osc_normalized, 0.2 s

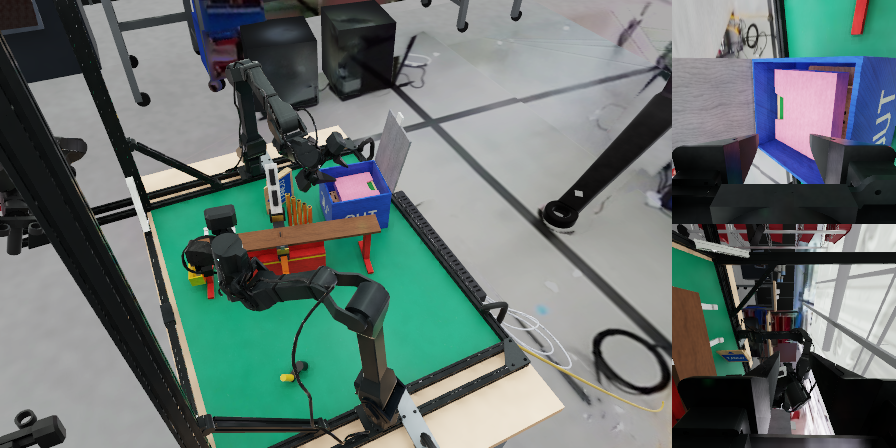R -188 -4 291, 14 99 4, 2 -5 100, 33. L 173 145 185, 76 -12 -64, -63 10 -77, 50. Camera -272 -810 1052, 29 64 -71, 91 -41 0

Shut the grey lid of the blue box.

[0.000, 0.000, 0.000, 0.000, 0.000, 0.000, 0.16, 0.043, 0.004, 0.055, -0.077, 0.053, 0.022, -0.05]
